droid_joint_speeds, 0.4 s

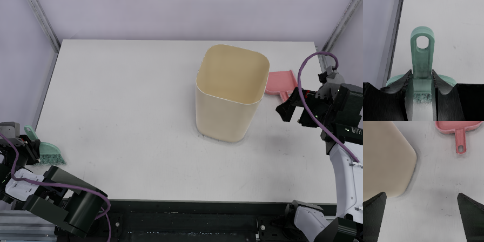R joints -14 59 48 -25 -25 4, 308 -310 203, 82 22 -53, 7 -95 -30, 96. L joints 68 65 25 5 61 30, 225 491 133, 96 5 -28, 6 -100 3, 24. Camera -173 12 956, 50 2 -87, 2 -100 -1

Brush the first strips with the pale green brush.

[0.00, 0.00, 0.00, 0.00, 0.00, 0.00, 0.00, 0.09, -0.22, 0.45, -0.41, 0.14, 0.11, 1.00]
